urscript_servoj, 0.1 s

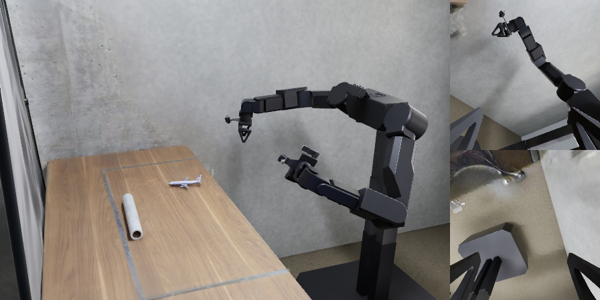R joints -33 75 35 -89 -78 -28 85, 484 -544 105, 7 -3 -100, -36 -93 0, 99. L joints 31 -27 -23 95 125 -5 -80, 496 76 213, -26 -96 5, -43 16 89, 99. Torso joints 60. Base. Camera 1295 1548 852, -30 -89 -34, -95 32 0
servoj([-0.5767, 1.3170, 0.6051, -1.5514, -1.3663, -0.4911, 1.4808]) # right
rq_move(2) # right
servoj([0.5378, -0.4694, -0.4053, 1.6618, 2.1845, -0.0787, -1.3919]) # left
rq_move(2) # left
set_torso([0.060])
set_base([0.000, 0.000, 0.0000])

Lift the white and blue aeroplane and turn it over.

set_base([0.009, 0.004, 0.0040])
